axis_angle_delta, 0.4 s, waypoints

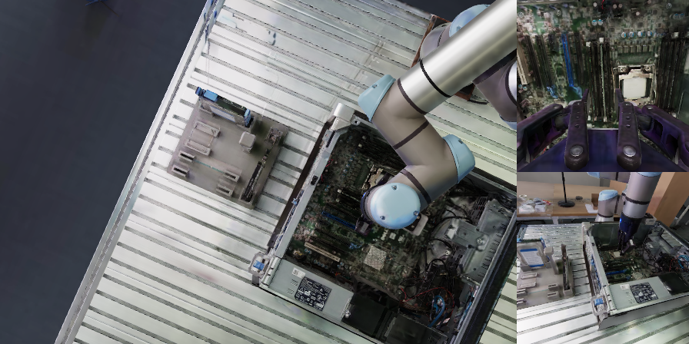R 394 -53 116, 0 4 -100, -100 9 1, 32. Camera 481 -278 1494, -4 -2 -100, -40 92 0

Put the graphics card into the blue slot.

position: 0.6 -8.3 9.9; rotation: -0.09 0.03 -1.00 28.5; gripper: 3.2
